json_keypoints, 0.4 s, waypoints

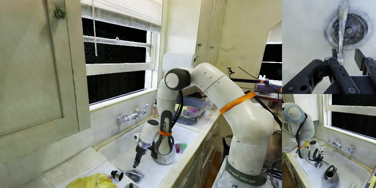R 534 82 -95, 26 17 -95, -56 83 0, 36. Camera 5 631 621, 64 -72 -28, -74 -67 2
{"arm": {"points": [503.2, 60.9, 19.1, 549.7, 58.3, -95.0, 518.2, 105.1, -95.0]}}

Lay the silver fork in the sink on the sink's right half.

{"arm": {"points": [524.9, 77.9, -51.1, 571.3, 75.8, -165.3, 539.5, 122.3, -165.2]}}
